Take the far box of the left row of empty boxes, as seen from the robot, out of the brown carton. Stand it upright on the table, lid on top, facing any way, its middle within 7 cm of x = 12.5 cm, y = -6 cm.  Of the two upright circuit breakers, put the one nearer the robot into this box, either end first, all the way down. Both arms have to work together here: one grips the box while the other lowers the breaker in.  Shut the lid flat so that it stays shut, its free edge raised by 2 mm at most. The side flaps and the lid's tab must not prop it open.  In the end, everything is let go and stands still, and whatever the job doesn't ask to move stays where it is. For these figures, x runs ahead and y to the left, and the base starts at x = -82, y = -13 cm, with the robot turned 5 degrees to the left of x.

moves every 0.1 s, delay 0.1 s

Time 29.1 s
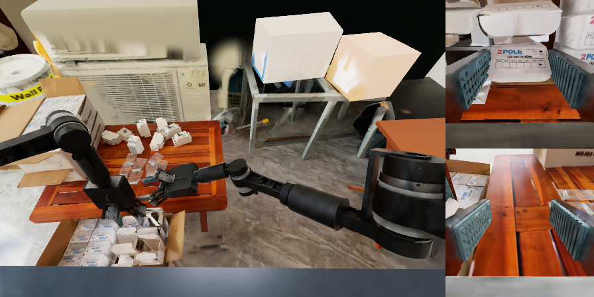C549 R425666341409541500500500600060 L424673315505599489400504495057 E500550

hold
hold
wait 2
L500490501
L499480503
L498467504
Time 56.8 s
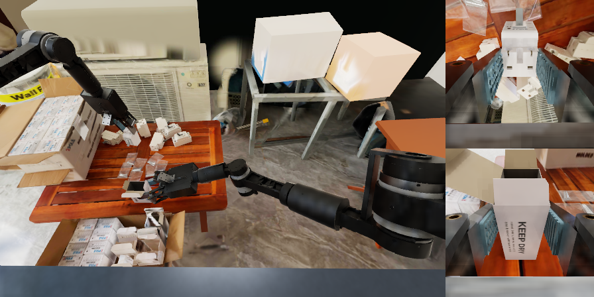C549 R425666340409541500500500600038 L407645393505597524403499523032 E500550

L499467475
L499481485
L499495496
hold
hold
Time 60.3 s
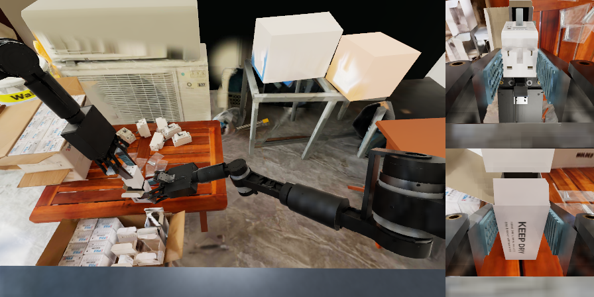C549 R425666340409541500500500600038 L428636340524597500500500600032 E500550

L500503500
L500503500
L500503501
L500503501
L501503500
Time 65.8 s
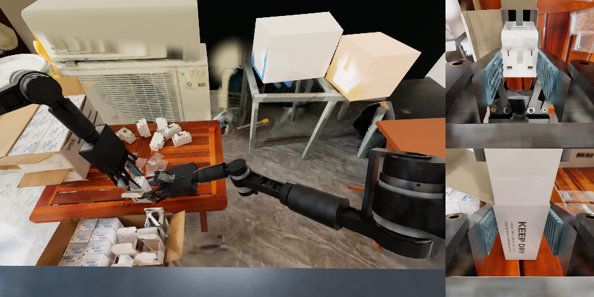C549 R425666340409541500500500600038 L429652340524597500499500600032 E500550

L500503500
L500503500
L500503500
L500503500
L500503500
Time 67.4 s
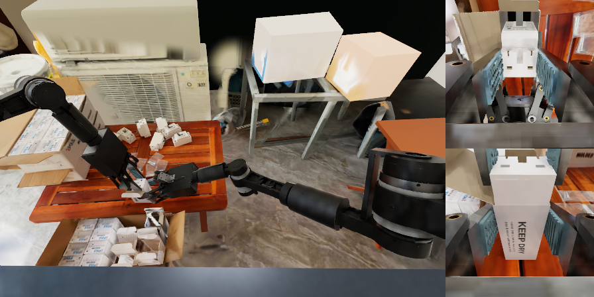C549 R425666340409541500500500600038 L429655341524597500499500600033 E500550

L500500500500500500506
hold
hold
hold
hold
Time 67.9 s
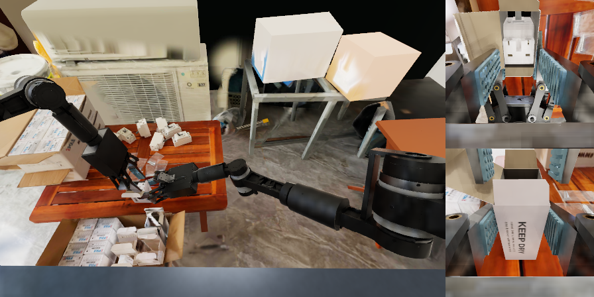C549 R425666340409541500500500600038 L429655341524597500499500600040 E500550

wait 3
L500495500
L500489500
L500486500
L500486500
L500486500
L500488500
L500489500499493501500
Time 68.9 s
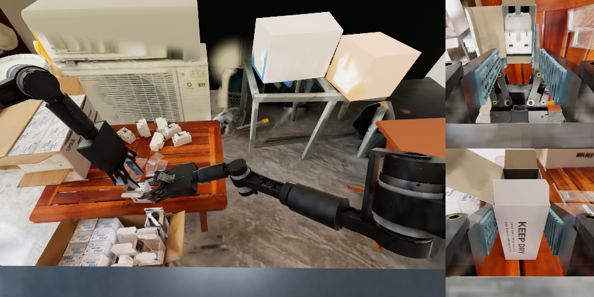C549 R425666340409541500500500600038 L429648341524597500500500600040 E500550

L499489500498485502500
R500498501508499500500 L499489500498484502500
R499495502516498500500 L499490500498484502500
R502496503518498500500 L499495500498484502500
R502496503518498500500 L498499500498484503500
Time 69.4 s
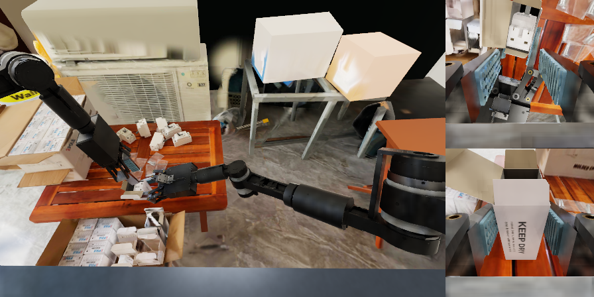C549 R424664341409540504497484599038 L429643340521598502472504596040 E500550

R501496503517498500500 L498500500498483503500
R501495502517498500500 L499500500499483502500
R501495502518498500500 L499501500499484502500
R501495502518498500500 L499501500498484502500
R501498501509499500500 L499500500498484502500
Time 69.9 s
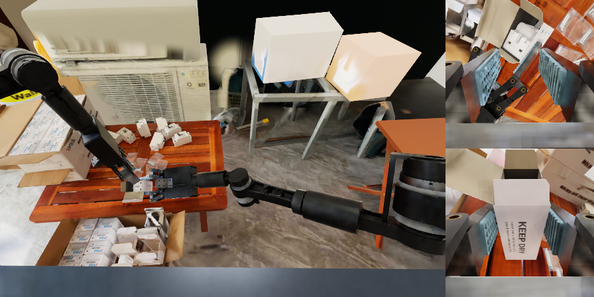C549 R425661342408537513493451587038 L428643340515599505443505582040 E500550

L499500500498484502500
R500503499492501500500 L499500500498483502500
R500505498484502500500 L499500499498484502500
R499503499491501500500 L499500500499491502500
R499503499492501500500 L499501500499492502500
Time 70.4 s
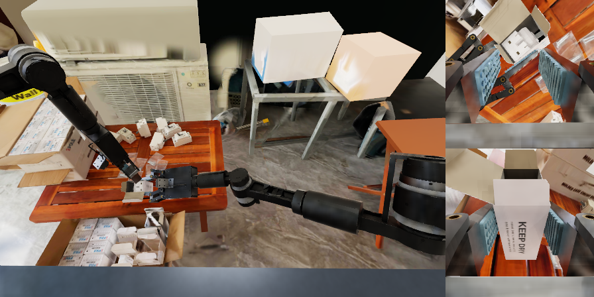C549 R425662342408538512495459591038 L427643340510599505421505561040 E500550

R500504499487502500500 L499501500498488501500
R500503499490501500500 L500500500498490501500
R499503499490501500500 L499500500499491501500
R499504499489501500500 L499500499499490501500
R499503498490501500500 L499501500499490502500
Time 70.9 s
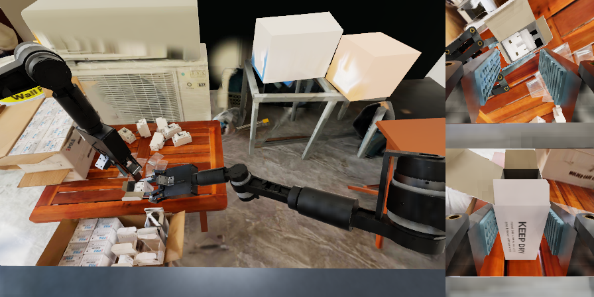C549 R425664341409540506497477597038 L427643340507600504411505545040 E500550

R499501498493501500500 L500501500499494501500
R500502499494501500500 L500500500499493501500
R500503499492501500500 L499500500499490501500
R499502499492501500500 L500500499499490501500
R498500499496500500500 L500500500499494501500
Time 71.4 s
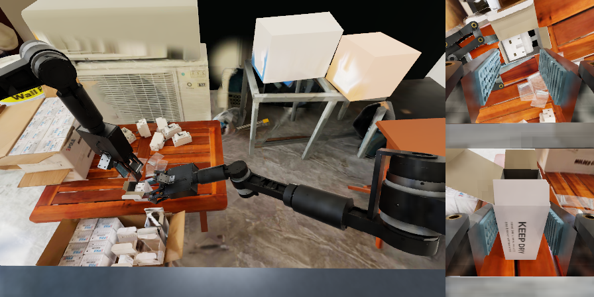C549 R425665341409541502499492600038 L426643340504600503404503529040 E500550

R499501499496500500500 L499501500499491502500
R500502499494501500500 L499501500498485502500
R500501499497501500500 L499500499498484502500
L499500499498483502500
L499499500499491501500
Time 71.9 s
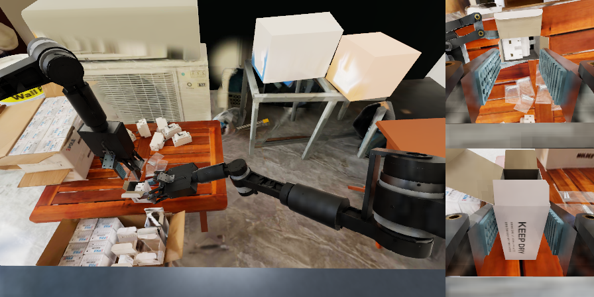C549 R425666340409541500500499600038 L426643340501600501400501504040 E500550

L500498500
L500498500
hold
L500498500
L500498500
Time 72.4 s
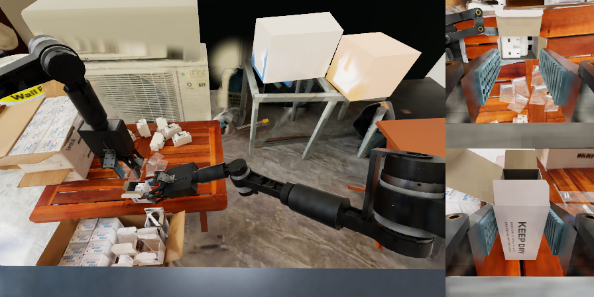C549 R425666340409541500500499600038 L426642340500600500400500500040 E500550

hold
hold
hold
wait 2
L500506500500500500538
L500512500500500500538
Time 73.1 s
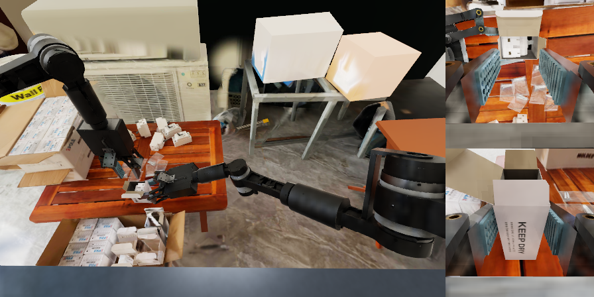C549 R425666340409541500500499600038 L426642340500600500400500500045 E500550

L500514500500500500528
L500514500499500500510
L500512500
L500511500
L500509500
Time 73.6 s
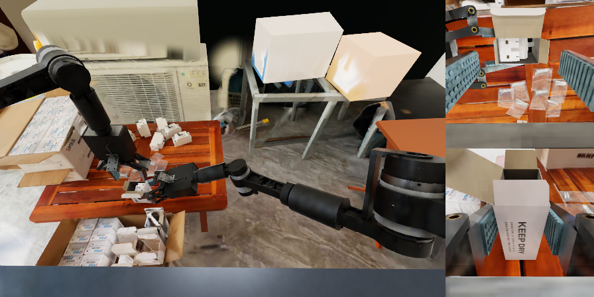C549 R425666340409541500500499600038 L425648340500600500400500500076 E500550

L500508500
L500508500
L500508500
L500507500
L501506500
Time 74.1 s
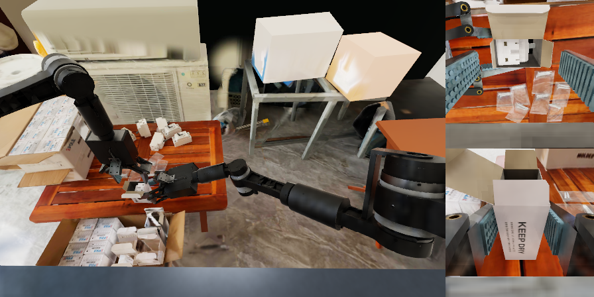C549 R425666340409541500500499600038 L425652340500600500400500500076 E500550

L501506500
L500505500
L500504500
L500504500
L500504500
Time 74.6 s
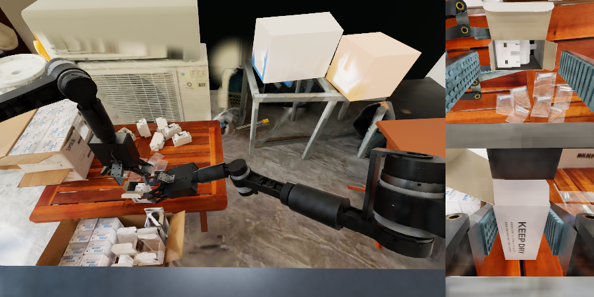C549 R425666340409541500500499600038 L425654340500600500400500500076 E500550

L500504501
L500504500
L500503500
L500503500
L500503500
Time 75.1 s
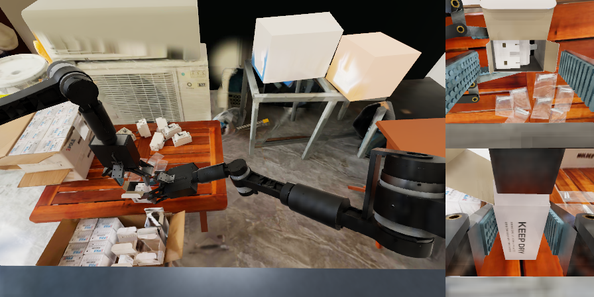C549 R425666340409541500500499600038 L425655340500600500400500500076 E500550

L500503500
L500503500
L500503500
L500503500
L500503500
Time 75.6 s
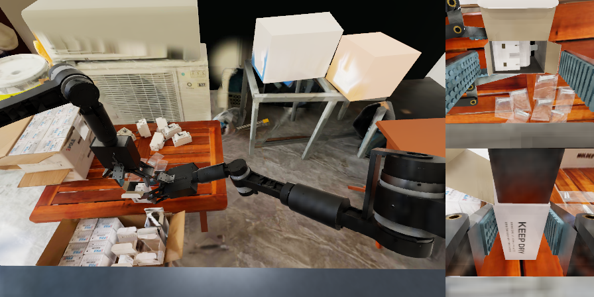C549 R425666340409541500500499600038 L425657340500600500400500500076 E500550

L500503500
L501502500
hold
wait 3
L500499500500500500495
L500497500500500500495
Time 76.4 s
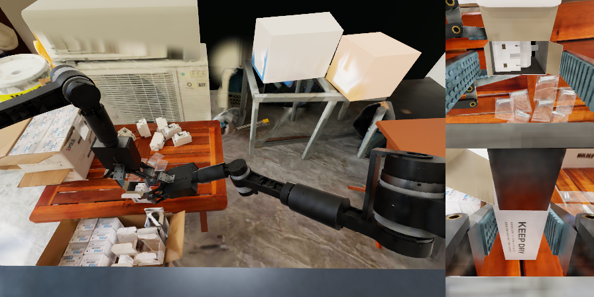C549 R425666340409541500500499600038 L426658340500600500400500500076 E500550

L500496500500500500495
L500497500500500500490
L500498500500500500490
L500500500500500500490
L500501500500500500490
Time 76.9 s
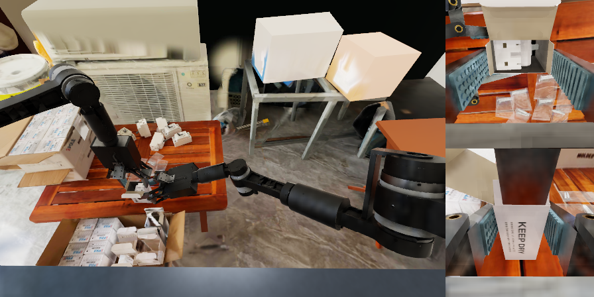C549 R425666340409541500500499600038 L426657341500600500400500500060 E500550

L500501500500500500490
L500501500500500500490
L500501500500500500490
L500500500500500500490
L500500500500500500490
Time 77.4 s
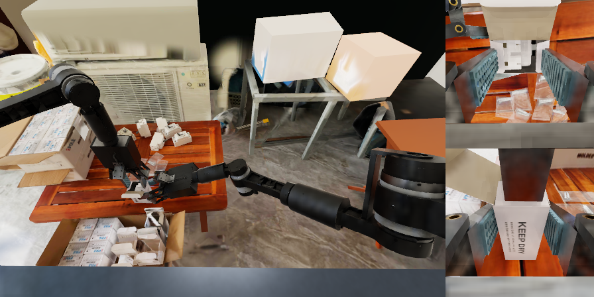C549 R425666340409541500500499600038 L426657341500600500400500500041 E500550

L500500500500500500491
L500500500500500500495
L500500500500500500495
L500502500
L500503500
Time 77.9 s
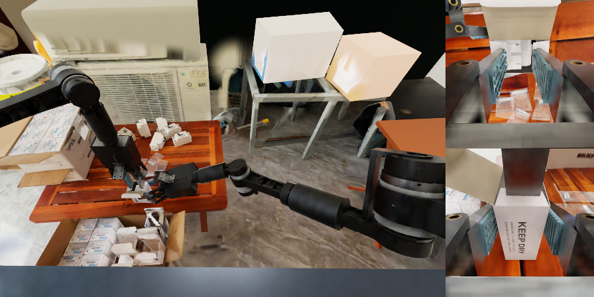C549 R425666340409541500500499600038 L426657341500600500400500500027 E500550

L500502500
L499502500
L500503500
hold
L500502500
L500500500
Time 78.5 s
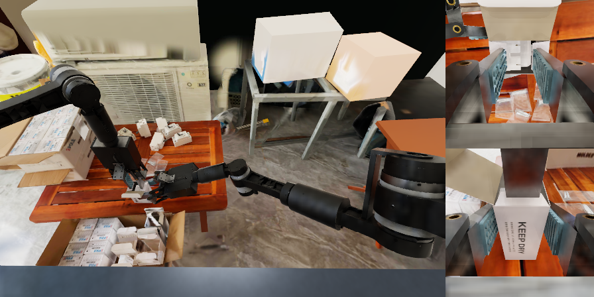C549 R425666340409541500500500600038 L426657341500600500400500500027 E500550

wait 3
L499483496500500500495
L499465492500500500495
L500476489500500500490
L500493487500500500490
L500499486500500500490
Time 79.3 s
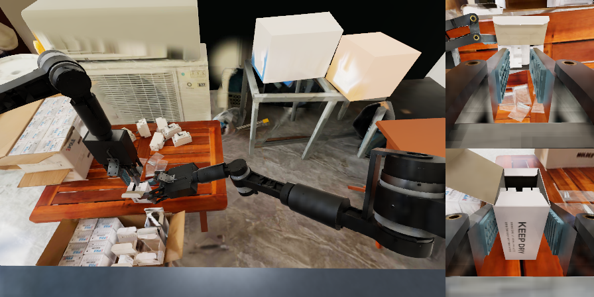C549 R425666340409541500500500600038 L426649337500600500400500500017 E500550

L499499486500500500493
L499499489500500500495
L500500489
L500501487
L500500486500500500505
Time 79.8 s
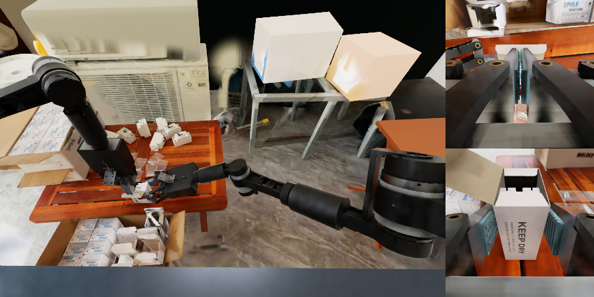C549 R425666340409541500500500600038 L426649330500600500400500500001 E500550

L500500486500500500505
L500501487500500500505
L499506490500500500505
L499510492500500500505
L500512493500500500505
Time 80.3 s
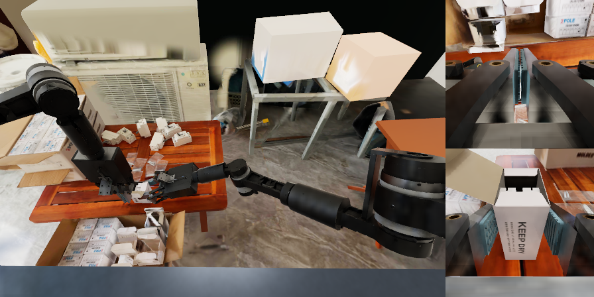C549 R425666340409541500500500600038 L426649324499600500400499501001 E500550

L500513496500500500505
L500514499500500500505
L500515500500500500505
L500512500500500500505
L500508502500500500505
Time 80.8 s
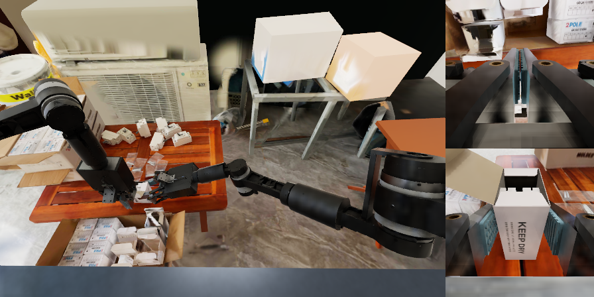C549 R425666340409541500500500600038 L426656322499600500400499501001 E500550

L500507505500500500505
L500499505500500500505
L500491504500500500505
L500488507500500500505
L500487510500500500505
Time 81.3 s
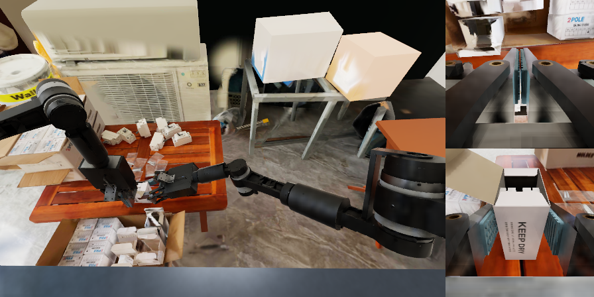C549 R425666340409541500500500600038 L426656325500600500400500500001 E500550

L501491512500500500505
L500494513500500500505
L500496510500500500505
L500497511501500500505
L500498513503500500505
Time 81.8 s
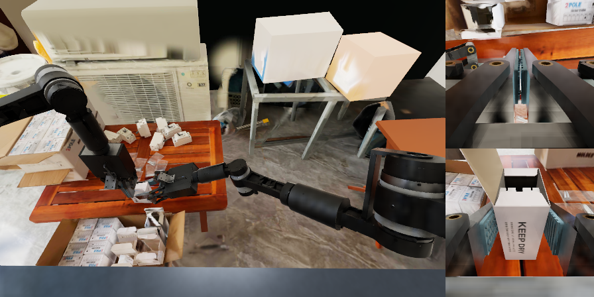C549 R425666340409541500500500600038 L426652331500600500400500500001 E500550

L500499511503500500505
L500500512507500500505
L500500514510500500505
L500500512509500500505
L500500513509499500505
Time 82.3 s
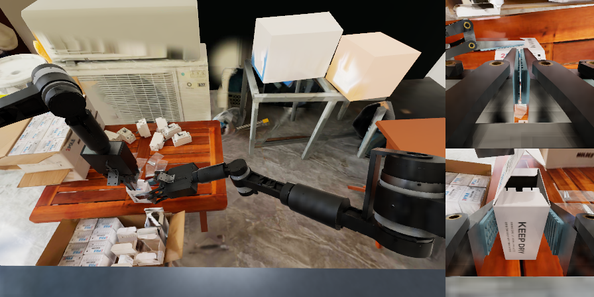C549 R425666340409541500500500600038 L426652337499599511400499501001 E500550

L500500515511500500505
L500500512510500500505
L499500512504500500505
L499500513501500500505
L499500510500499500505
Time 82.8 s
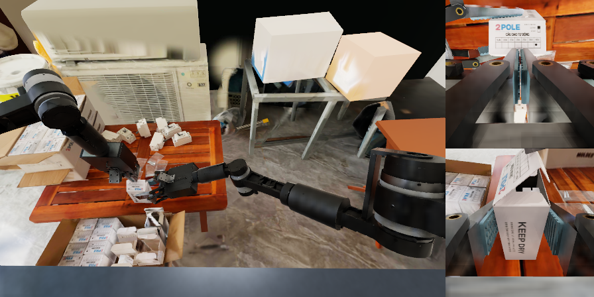C549 R425666340409541500500500600038 L425651345499597525400499499001 E500550

L501502510500500500505
L500503513500501500505
L500502508500500500505
L501507504500500500505
L500512504500500500505
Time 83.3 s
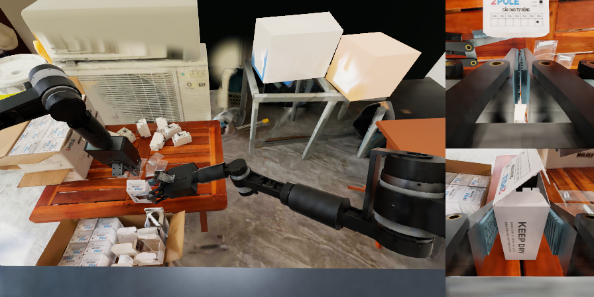C549 R425666340409541500500500600038 L425652349499597525400499499001 E500550

L500510503500500500505
L500510503500500500505
L500512503500500500505
L500509502500500500505
L500505497500500500505
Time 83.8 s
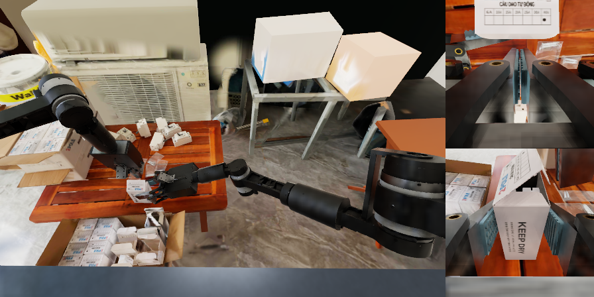C549 R425666340409541500500500600038 L425657351499597525400499499001 E500550

L501503494500500500505
L500502491500500500505
L500501490500500500505
L500501494500500500505
L500500499500500500505
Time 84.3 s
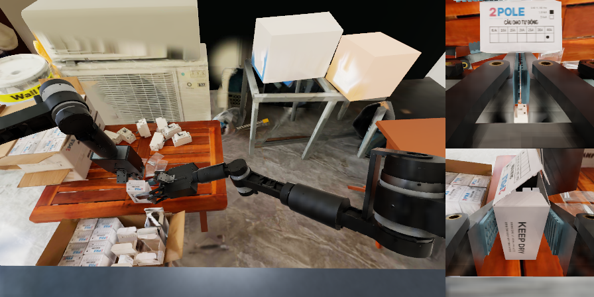C549 R425666340409541500500499600038 L426658348499597526400499500001 E500550

L500500504500500500505
L500500509500500500505
L500486503500500500505
L500472495500500500505
L500476490500500500505
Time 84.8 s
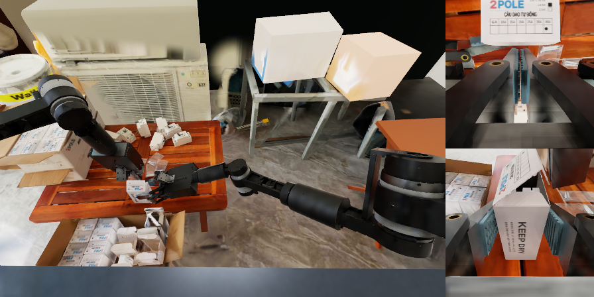C549 R425666340409541500500499600038 L426655349500597525400500500001 E500550

L500486488500500500505
L500496491500500500505
L500502495500500500505
L500503497500500500505
L500503498500500500505
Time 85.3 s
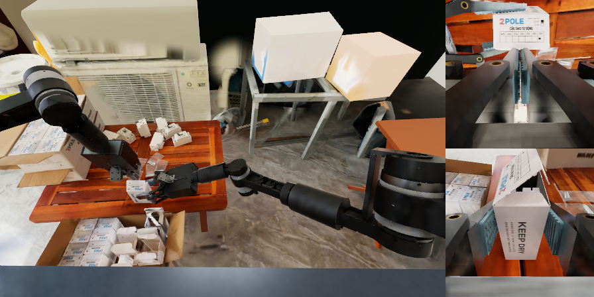C549 R425666340409541500500499600038 L426650345500597525400499500001 E500550

L500503498500500500505
L500503499500500500505
L499503500500500500505
L500503501500500500505
L500503501500500500505
